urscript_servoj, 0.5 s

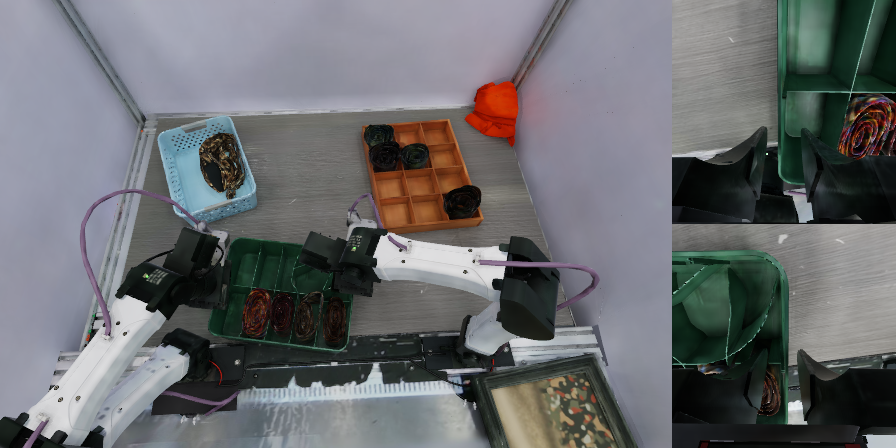R joints 66 93 69 -61 19 75, 142 -45 88, 32 -5 -95, -18 -98 0, 34. L joints -24 45 38 -62 -5 -14, 129 255 88, 35 -7 -94, -15 -99 1, 34. Camera -104 8 873, 46 -3 -89, -5 -100 1
servoj([1.1582, 1.6307, 1.2061, -1.0616, 0.3291, 1.3151]) # right
rq_move(156) # right
servoj([-0.4169, 0.7825, 0.6611, -1.0861, -0.0833, -0.2471]) # left
rq_move(156) # left

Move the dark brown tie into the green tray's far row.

servoj([1.2247, 1.6948, 1.4561, -1.3066, 0.1982, 1.3866]) # right
rq_move(104) # right
servoj([-0.3119, 0.9289, 0.8753, -1.1790, -0.0444, -0.1513]) # left
rq_move(94) # left
